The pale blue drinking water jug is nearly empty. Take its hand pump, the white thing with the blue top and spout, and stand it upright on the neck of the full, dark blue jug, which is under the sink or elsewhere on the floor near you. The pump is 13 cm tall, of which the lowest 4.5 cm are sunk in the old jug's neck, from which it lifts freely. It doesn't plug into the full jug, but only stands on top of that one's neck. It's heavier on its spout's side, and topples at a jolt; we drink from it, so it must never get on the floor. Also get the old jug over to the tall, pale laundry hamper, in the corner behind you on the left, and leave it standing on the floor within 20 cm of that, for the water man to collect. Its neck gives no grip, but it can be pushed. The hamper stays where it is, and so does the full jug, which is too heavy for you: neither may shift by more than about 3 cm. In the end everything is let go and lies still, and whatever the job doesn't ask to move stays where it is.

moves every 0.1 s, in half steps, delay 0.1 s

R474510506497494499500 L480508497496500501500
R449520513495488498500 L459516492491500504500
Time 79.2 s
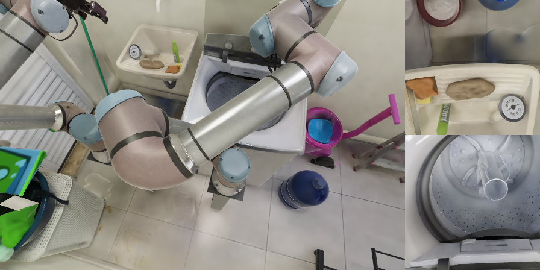C564 R572623389513589544404499530088 L398623437514589544404500529087

R400542525490476495500 L419532484482500505500
R359558535486466492500 L385546480475500507500
R326572543484458491500 L360554475469500510500
R306578547482454492500 L344562472466500511500
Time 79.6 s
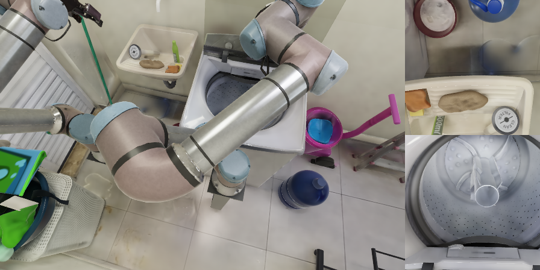C564 R562627392511590542402502521088 L389627436512591539404500529087

R296582548481452490500 L336564469463502510500
R291586548479452491500 L331566468463502510500
R289586549479450491500 L329566467463502510500
R289586549481450490500 L329566467463500510500
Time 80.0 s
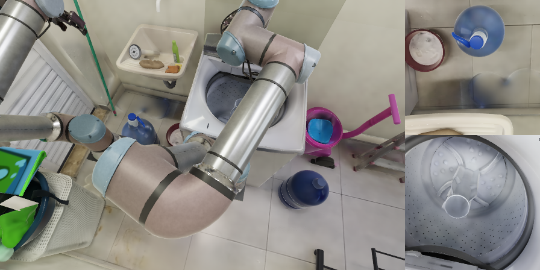C564 R538637398506593536400506502088 L370635432507597525404500529087

R288588549481450490500 L329566467463500510500
R287588548481450490500 L329566467461500511500
R287588548481450490500 L329566467461500511500
R287588548481450490500 L326566466461502511500
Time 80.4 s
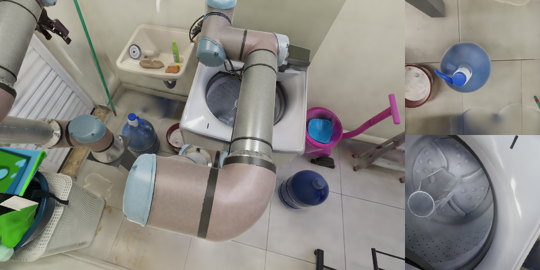C564 R513647404503596529402509480088 L350643429503600509404500529087

R288590549481450490500 L326566466461502511500
R289594549481450490500 L326566466463502510500
R291598548481450490500 L327566468463502510500
R294602549484450491500 L327566468464500512500
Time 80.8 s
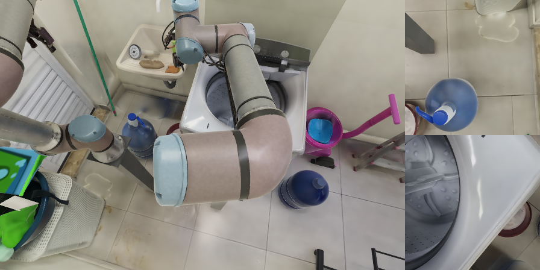C564 R488658410502598521409510459088 L329651425498600493404500530087

R296608548484450493500 L336562469464500512500
R298612548486452492500 L345558470466500511500
R300618547487452494500 L368550474471500509500
R302622548487452494500 L389542478475500507500
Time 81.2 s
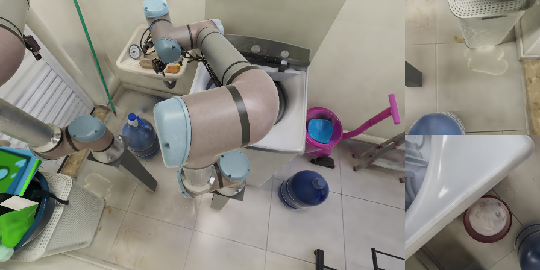C564 R464671416501599515420510441088 L310658421493598479404500530087

R306626547489452494500 L424528486482500505500
R308630546490452495500 L451518491490500502500
R311636545490454495500 L473510496
R314640546490454497500 L487504499
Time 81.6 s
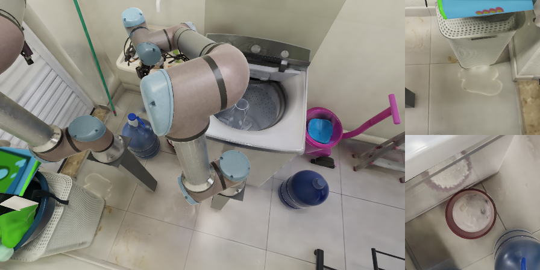C564 R441685422501600510433508426088 L299662419491595471404500530087

R318646544492454497500 L494502500
R321648543493456498500
R324652544493456498500
R326654543494456500500
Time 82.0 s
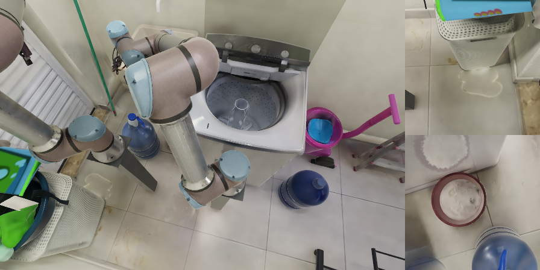C564 R420703427501600506448506415088 L298663419491595470404501530087

R328656543494456500500
R328658543496456500500
R329658540496456500500
R329658540496456500500
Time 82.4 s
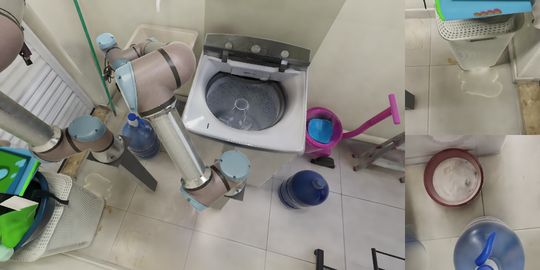C564 R399721433501600504465504406088 L298663419491595470404501530087

R331660539496458500500
R333660539494458500500
R346664535496462500500
R360668532496466500500
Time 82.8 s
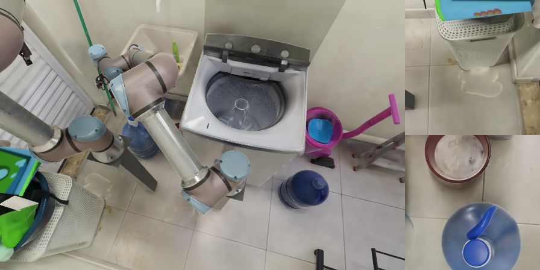C564 R379740438500600502482502402088 L298663419491595470404501530087

R383674525496474500500
R403678520497480499500
R427670515498488501500
R442662511498492501500
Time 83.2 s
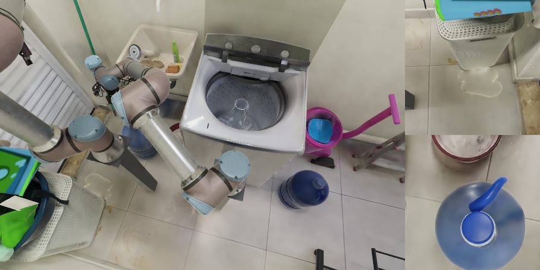C564 R364760442500600500494500400088 L298663419491595470404501530087

R458636508
R470614505
R479578502
R487550501
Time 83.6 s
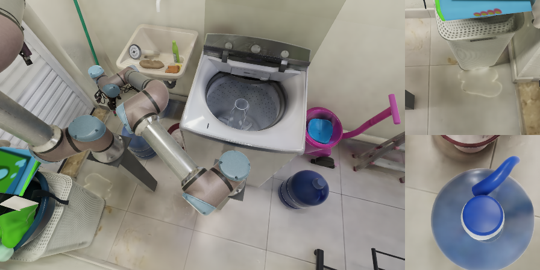C564 R359777443500600500496500400088 L298663419491595470404501530087

R493528498
R495514498
R497508499
R497504499
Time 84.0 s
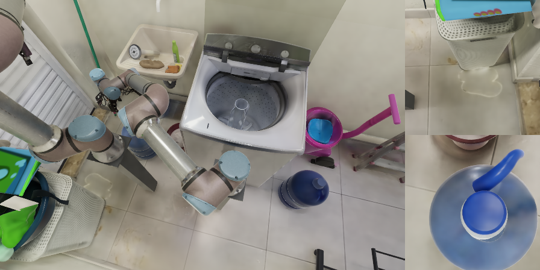C564 R358782443500600500496500400088 L298663419491595470404501530087

hold
hold
hold
hold
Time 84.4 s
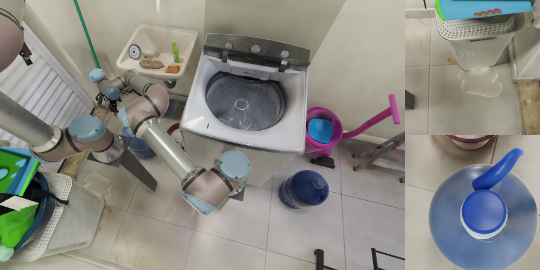C564 R357782443500600500496500400088 L298663419491595470404501530087

hold
R508512499
R514524497502498499500
R528550496502496499500
R541568495502492499500
R550582496502492499500
R557590497500490500500
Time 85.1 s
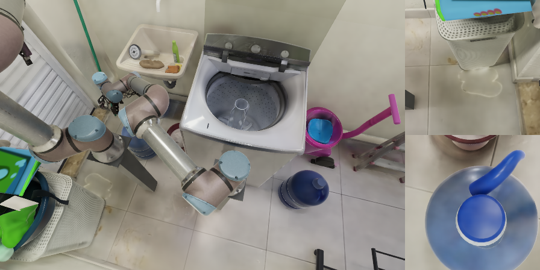C564 R361789442500600500499500400088 L298663419491595470404501530087

R554596496500490500500
R554600496500490500500
R545604495500492500500
R535600497
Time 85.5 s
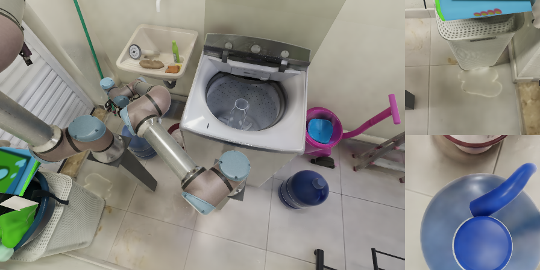C564 R366799441500600500502500400088 L298663419491595470404501530087

R525596499
R517592500
R510584503
R505578502
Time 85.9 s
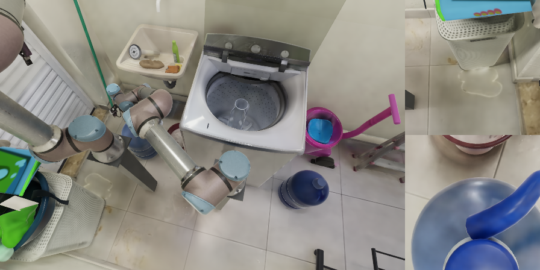C564 R369810440500600500504500400088 L298663419491595470404501530087

R503566503
R503554503
R503538503
R503524503
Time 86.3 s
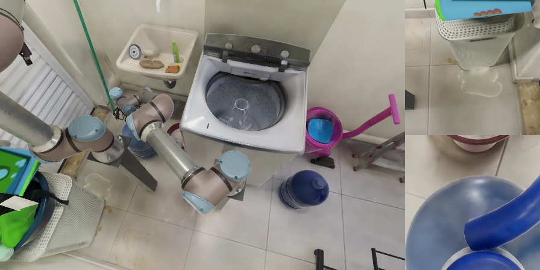C564 R369819440500600500504500400088 L298663419491595470404501530087

R503514503
R503506503
R503504503
R503502503
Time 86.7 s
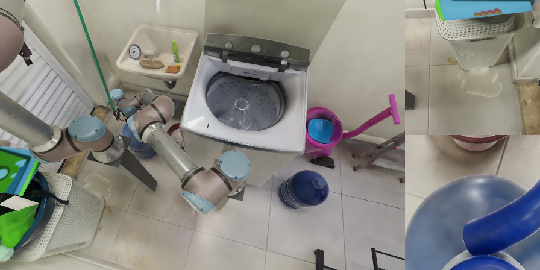C564 R369821440500600500504500400088 L298663419491595470404501530087

R503500503
hold
hold
hold
hold
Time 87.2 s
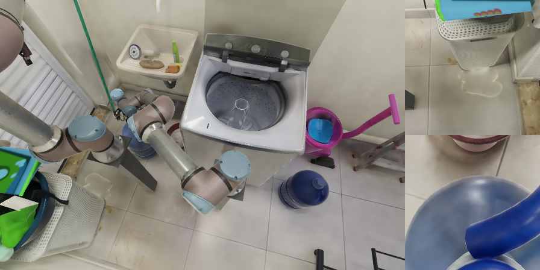C564 R370821441500600500504500400088 L298663419491595470404501530087

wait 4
R498498501
R498498501500500500460
R498500501500500500460
R498500501500500500460
hold
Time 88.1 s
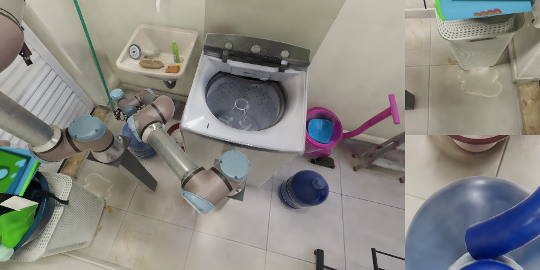C564 R370821441500600500504500400082 L298663419491595470404501530087

R499502498499500498460
R501504497499500498460
R501504497499500498460
R501504497500500500460
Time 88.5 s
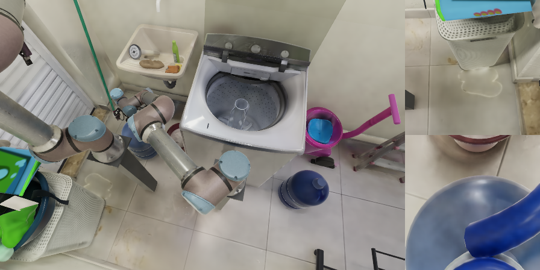C564 R370820441500600500504500400067 L298663419491595470404501530087

R501502497
R501502497
hold
hold
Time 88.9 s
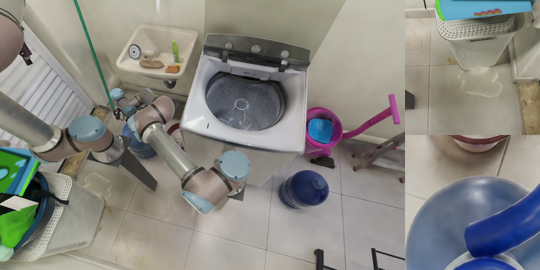C564 R370821441500600500504500400067 L298663419491595470404501530087

hold
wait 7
R501480497
R501456497
R503410497
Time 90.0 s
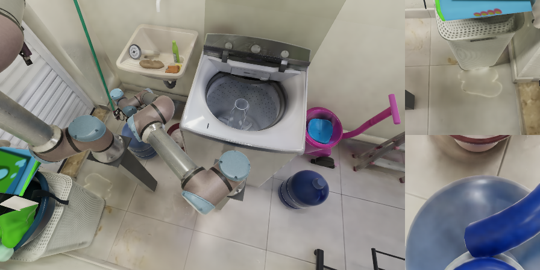C564 R370821441500600500504500400067 L298663419491595470404501530087

R503366501
R507330502
R516312498500502500490
R528298494500504500490
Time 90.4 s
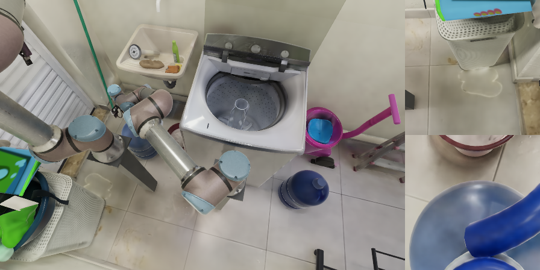C564 R370808440501600500504500400067 L298663419491595470404501530087

R538292492500506500490
R551288489500510500490
R563286485501512502490
R576286480501514502490
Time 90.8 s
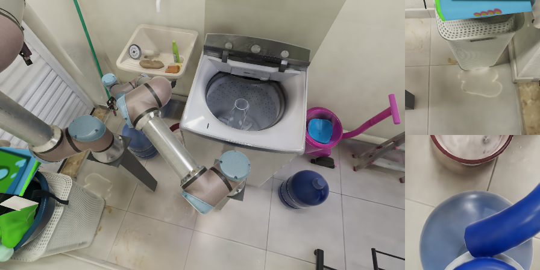C564 R374784439501600500502499400067 L298663419491595470404501530087

R589286475501514502490
R600286470501516502490
R609288467501518502490
R619290463500520500490
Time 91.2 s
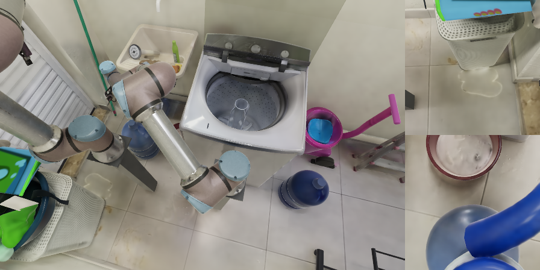C564 R384759436501600500496500400067 L298663419491595470404501530087

R624292461500520500490
R632298460500522500490
R641302459500522500490
R651312457500524500490
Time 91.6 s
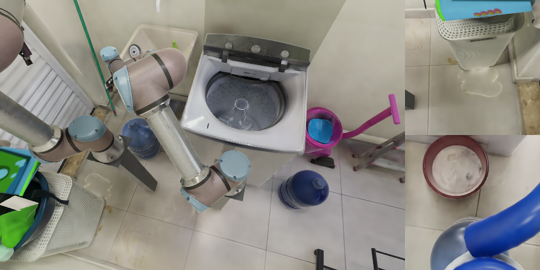C564 R398735431501600499488499401067 L298663419491595470404501530087

R661320455500524500490
R673334453500526500490
R683346451501526502490
R695364451501528502490
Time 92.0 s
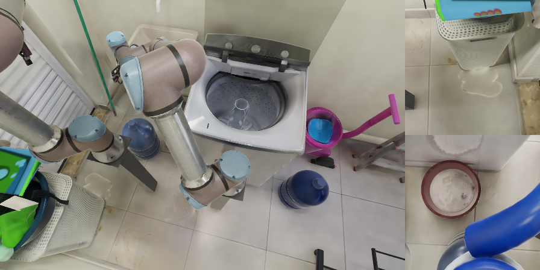C564 R417713426501600499478499402067 L298663419491595470404501530087

R704378450501528502490
R712398449501528502490 L512524504
R720412448500528500490 L524550508501502502500
R724432448500530500490 L549600516
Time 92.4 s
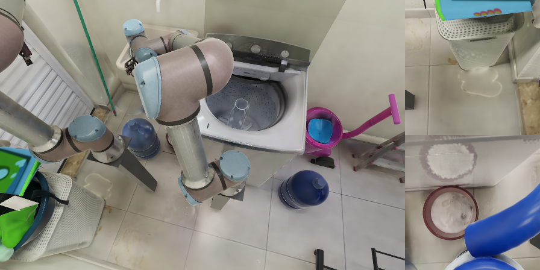C564 R441698420500600499467499405067 L298663419491595470404500530087

R729446449500530500490 L571642522
R733462449500530500490 L585674527503504501500
R735472448500530500490 L595694530
R735480448502530499490 L602706532503504501500
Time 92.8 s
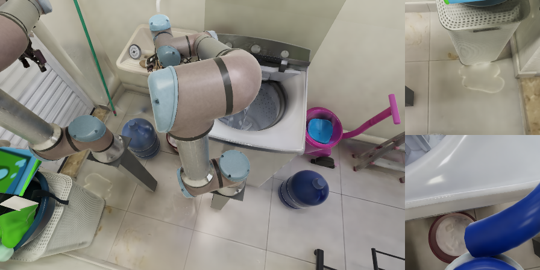C564 R472691414500600499455499411067 L307681423490595471405500531087

R735486448502530499490 L604710531
R734488446502530499490 L604710531503504503500
R736490446500530500490 L606710530
R735492442500530500490 L606710530
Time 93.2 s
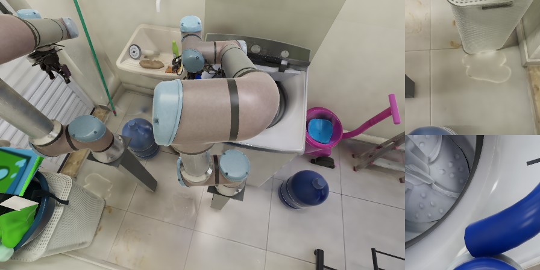C564 R496689409500600499445499416067 L317703426489595472405499532087

R734494440500528500490 L606712530503504503500
R733496436500528500490 L606712530
R731498433500528500490 L606712530
R732500428500528500490 L604712531503504503500
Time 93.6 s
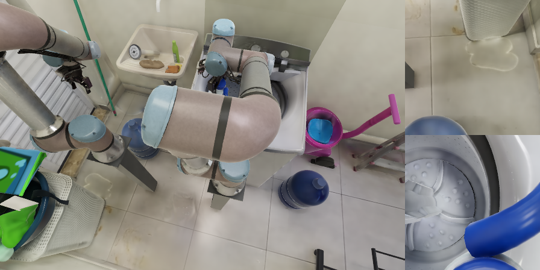C564 R524688402500600499436499424067 L330728431488596474406497533087

R730502425500528500490 L603712529
R730504423502528499490 L605710528503504501500
R728504419502528499490 L605710528503506501500
R727506415502528499490 L609706527504508500500
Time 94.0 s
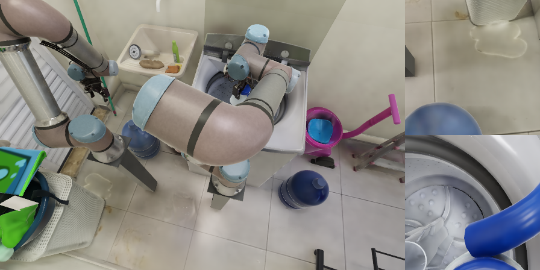C564 R552689394500600499427499431067 L342754435487596475406496535087

R726508413502526499490 L611704526506510500500
R725510410500526500490 L613700527510512498500
R724512408500526500490 L617698526512514498500
R726512407500526500490 L619694525516516496500
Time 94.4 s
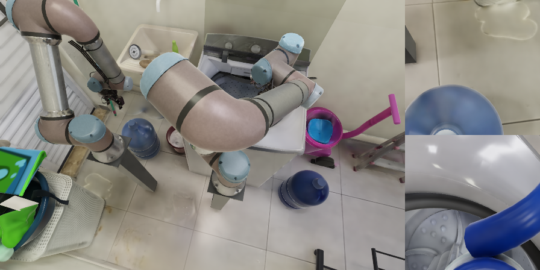C564 R582690383500600499419499441067 L357781439486597479408495539087

R724512403500526500490 L623690524518518495500
R724512403502526499490 L626686520519522493500
R725514401502526499490 L627682520521524492500
R723518400502526499490 L631676516522526491500
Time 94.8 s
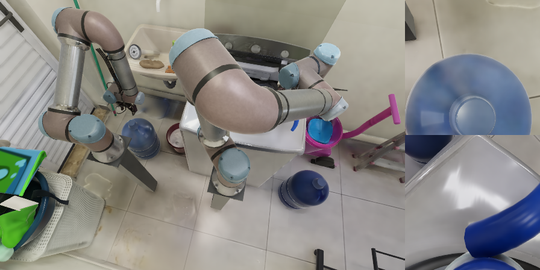C564 R606692373499600499414499449067 L370801442486598486411494545087

R723522400502526499490 L632672516526528490500
R718538399499526498490 L634668515527532487500
R713552397499526498490 L636666514529532487500
R701580397499526498490 L636664514529534487500
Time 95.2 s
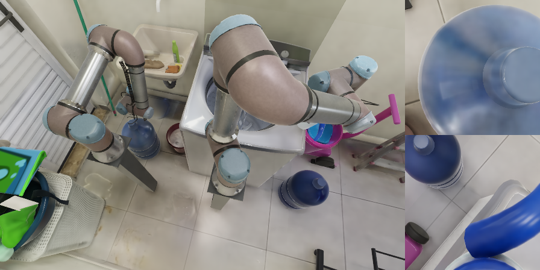C564 R632695362499600499409499459067 L386822444489599497416492554087

R690604397499528498490 L636664514527534487500
R668634401500528500490 L624666517523532493500
R648656405502528499490 L611668522516530498500
R620680411502526499490 L586668529505524509500
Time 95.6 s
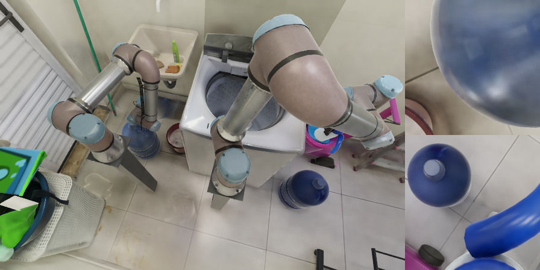C564 R655707350499600499405499469067 L402842447494599510424490564087

R599696417502524499490 L563670536498520516500
R578710423499522498490 L532666544484514525500
R563718429499522498490 L506660549474508533500
R553722432499522498490 L480648553466502541500
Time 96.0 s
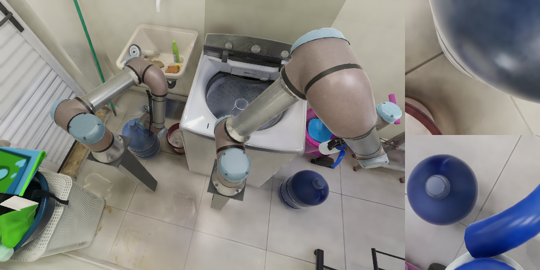C564 R668733340499600500402499480067 L410865452488599509431486571087

R547724433499520498490 L461638556460498545500
R541720439500518500490 L445626558457494549500
R537714445500516500490 L434618557454492552500
R530704456500512500490 L431606554455492551500
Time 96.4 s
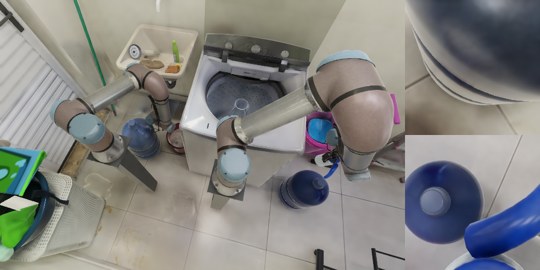C564 R673756333499600499401499487067 L407880457472596495433485573087

R527694464500510500490 L432596552457490549500
R522674472499506498490 L441578542463492542500
R519658478 L449564535469492536500
R514630482 L464542523477494524500
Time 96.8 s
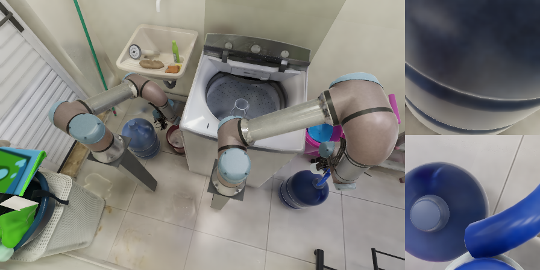C564 R677783328499600499400499491067 L398894465453585475434484573087

R512606487 L477524513487496516500
R509572490 L485512506492498507500
R506544493 L493506503
R504522494 L496502500
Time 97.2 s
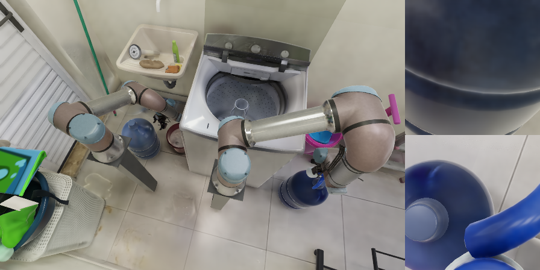C564 R677794327499600499400499492067 L396896466448580470434484573087

R505510496
R505502496
R505500496
R503498497
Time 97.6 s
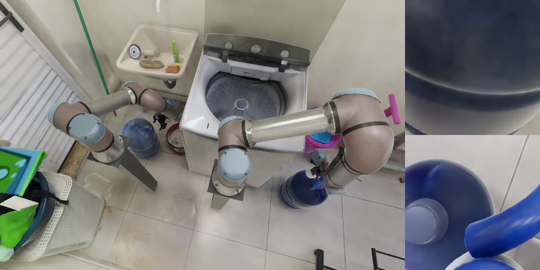C564 R678796327499600499400499492067 L396897466448580469433485573087

R503498497
hold
hold
hold
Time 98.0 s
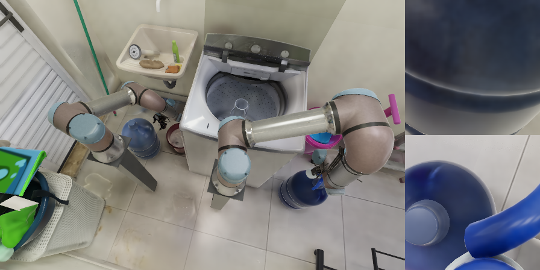C564 R678796327500600499400500492067 L395897466448580469434485573087

hold
L501498504
L502498506
R516502496 L502498506
R529504491 L501500504
R557510482503500501490
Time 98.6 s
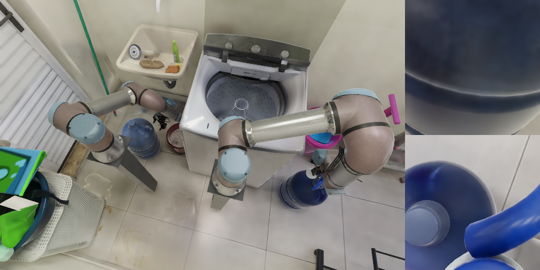C564 R679796326500600499400500492067 L395897466448580470434485573087

R579518472
R598524465
R610526462
R598536465 L499502496
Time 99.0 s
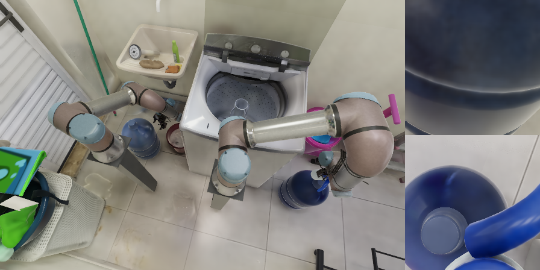C564 R687797323500600500400500492067 L396897467448580470434485573087

R585546470502502499490 L499502496
R557550480 L499502496
R534550487 L499502496
R517544494
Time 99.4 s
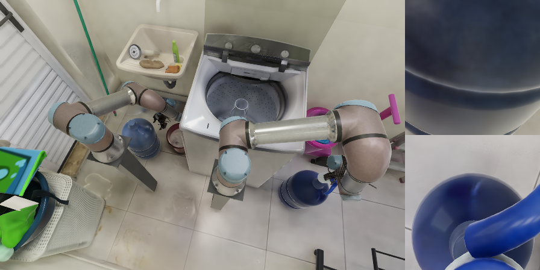C564 R698801320500600500400500492067 L396897467448580470434485573087

R507538497
R502528499
R500518500
R498512501
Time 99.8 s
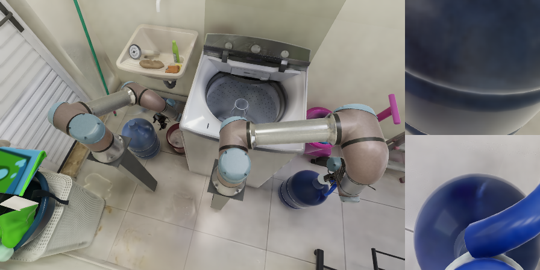C564 R700806319500600500400500493067 L395897466448580470434485573087

R498508501
R498506501
R498506501
R498504501
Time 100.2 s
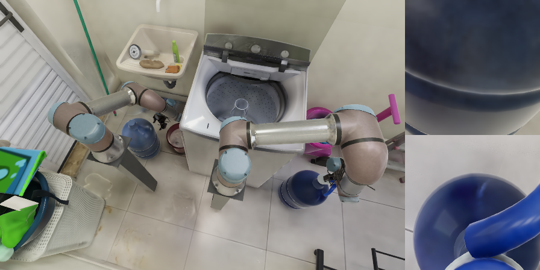C564 R700806319500600500400500493067 L395897466448580470434485573087

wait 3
R500502500
R500504500498500501490
R500504500
R500506500
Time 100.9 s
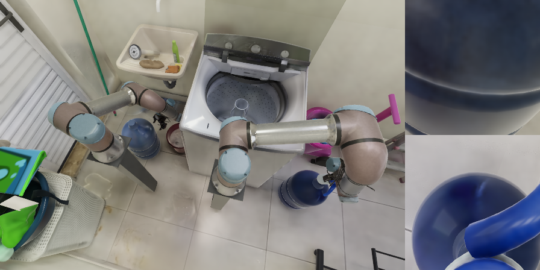C564 R700807319500600501400500493067 L395897466448580470434485573087

R498506501
R498506501
R499506503
R499506503
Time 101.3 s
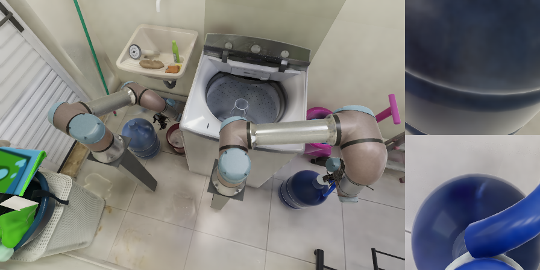C564 R700808319500600500400500493067 L395897466448580470434485573087

R499506503
R499506503
R501506502
R501506502
